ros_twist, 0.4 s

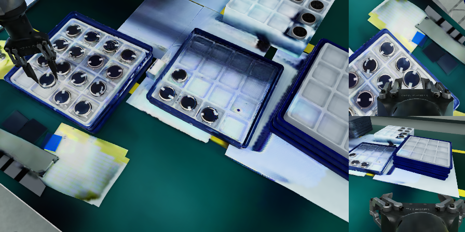R 297 -350 165, 78 19 -60, 26 -97 3, 102. L 342 356 90, -19 -20 -96, -74 67 1, 45. Camera 198 -114 650, 37 23 -90, 54 -84 0

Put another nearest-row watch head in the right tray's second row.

right_twist: {linear: {x: 0.000, y: 0.000, z: 0.000}, angular: {x: 0.00, y: 0.00, z: 0.00}}
right_gripper: {position: 0.102}
left_twist: {linear: {x: 0.156, y: -0.218, z: 0.000}, angular: {x: 0.00, y: 0.00, z: 0.00}}
left_gripper: {position: 0.034}
